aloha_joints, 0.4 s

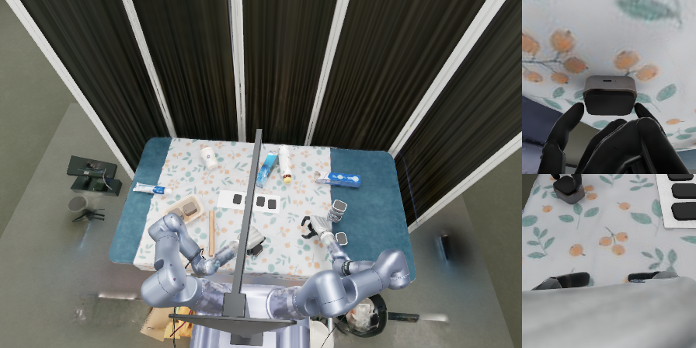R joints 24 -80 12 -94 -68 43 -3, 349 -206 48, -5 76 -65, 100 3 -5, 43, tips -13 91 124, -25 126 141, -30 80 93, -38 85 71, -52 85 59. L joints -59 -105 2 -107 39 71 64, 257 3 33, -31 -40 -86, 79 -61 0, 54, tips 24 86 125, 42 131 138, 34 78 80, 43 82 63, 56 84 49. Camera -140 -34 1329, 52 3 -86, 7 -100 1
[-1.038, -1.830, 0.036, -1.861, 0.674, 1.236, 1.115, 0.54, 0.024, 0.086, 0.125, 0.042, 0.131, 0.138, 0.034, 0.078, 0.080, 0.043, 0.082, 0.063, 0.056, 0.084, 0.049, 0.416, -1.388, 0.211, -1.633, -1.180, 0.756, -0.052, 0.43, -0.013, 0.091, 0.124, -0.025, 0.126, 0.141, -0.030, 0.080, 0.093, -0.038, 0.085, 0.071, -0.052, 0.085, 0.059]

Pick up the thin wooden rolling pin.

[-1.042, -1.818, 0.030, -1.884, 0.665, 1.242, 1.125, 0.65, 0.025, 0.085, 0.126, 0.041, 0.134, 0.138, 0.034, 0.078, 0.080, 0.043, 0.082, 0.063, 0.056, 0.084, 0.049, 0.416, -1.388, 0.211, -1.633, -1.180, 0.756, -0.052, 0.41, -0.013, 0.091, 0.124, -0.025, 0.126, 0.141, -0.030, 0.080, 0.093, -0.038, 0.085, 0.071, -0.052, 0.085, 0.059]
